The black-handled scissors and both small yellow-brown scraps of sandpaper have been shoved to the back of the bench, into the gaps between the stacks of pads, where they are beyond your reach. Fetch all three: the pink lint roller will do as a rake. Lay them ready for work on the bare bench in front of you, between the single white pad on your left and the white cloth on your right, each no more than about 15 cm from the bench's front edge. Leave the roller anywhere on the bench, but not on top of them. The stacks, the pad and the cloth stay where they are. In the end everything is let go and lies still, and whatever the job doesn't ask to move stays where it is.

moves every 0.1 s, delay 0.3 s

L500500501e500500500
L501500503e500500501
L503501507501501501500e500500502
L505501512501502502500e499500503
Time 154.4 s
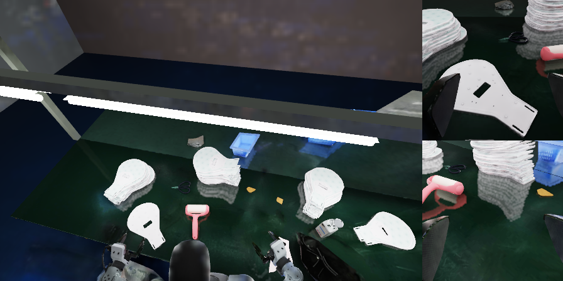C549 R543730306451525583587506550082e540731233 L403732308524525594597499476082e424744247

L508500517502503504500e499500504
L510500520502503504500e498500505
L512499523503503505500e498499505
L515499526503503505500e498499506
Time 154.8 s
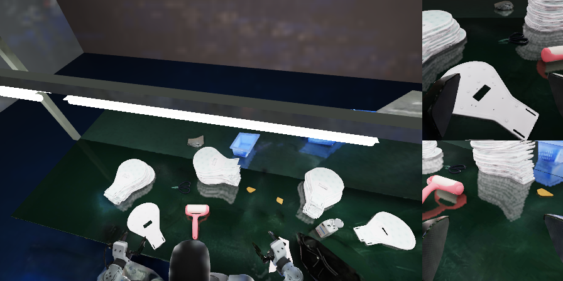C549 R543730306451525583587506550082e540731233 L404733311524525594597500475082e424744247

L518498529504504505500e497499507
L522497531505504505500e498499508
L526497532506504504500e498499509
L530496532507504504500e499499509
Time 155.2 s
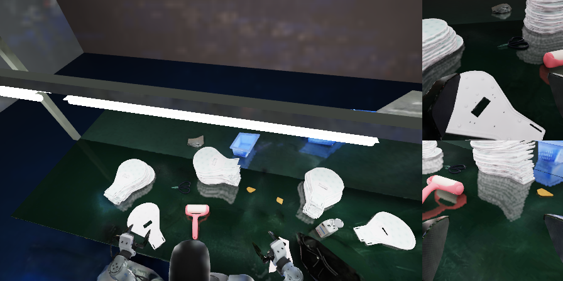C549 R543730306451525583587506550082e540731233 L408733318525523594596505473082e424744249

L533495531507504503500e498499509
L537494529508504502500e498499510
L540494527508504500500e499499510
L543495525508503499500e499499510
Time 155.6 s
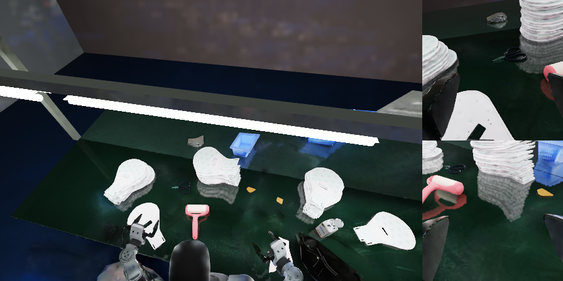C549 R543730306451525583587506550082e540731233 L417732330528518594594512470082e423744252

L544495522507503498500e499499510
L545496518506502496500e499499510
L545498514505501495500e500499510
L545501510504500494500e500498509
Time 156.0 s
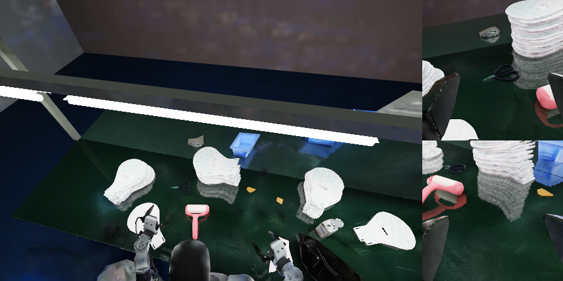C549 R543730307451525583587506550082e540731233 L430731340531510595593515468082e423744256

L544504506503500493500e500498509
L542506502501499493500e499498509
L539510499499498493500e500498509
L535513495497497493500e500498509
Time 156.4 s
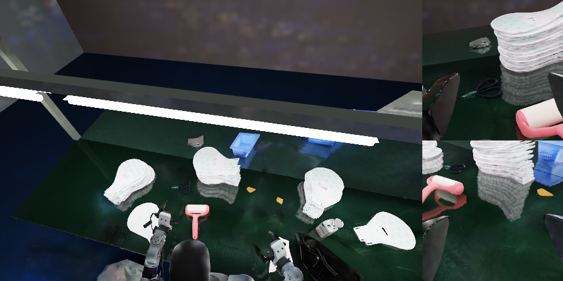C549 R543730307451525583587506550082e540731233 L444731345531505595594512468082e423744259

L531517492495496493500e500498507
L528520489494496494500e500498507
L524523487493495495500e500498507
L520525484491494496500e500498506
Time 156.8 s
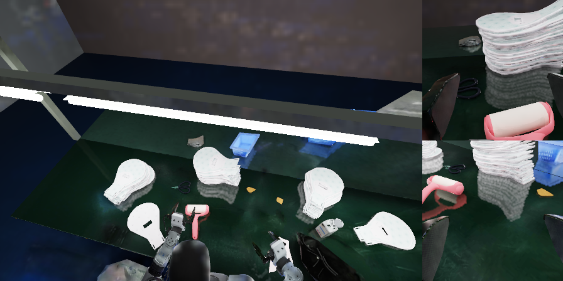C549 R543730307451525583587506550082e540731233 L459736345528504596596503471082e423743262

L515527482490494497500e500498506
L511528481490493499500e500498505
L507528480490493500500e500498505
L504527480490493501500e500498505
